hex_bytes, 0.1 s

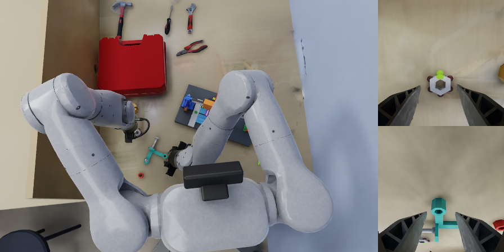R -90 1022 180, -49 85 20, -39 -1 -92, 35. L -232 1018 295, 0 100 1, -3 -1 100, 45. Camera 1057, 0 95 30, 100 0 0

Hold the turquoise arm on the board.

7FA7F88278008008009178008008008008008006FD
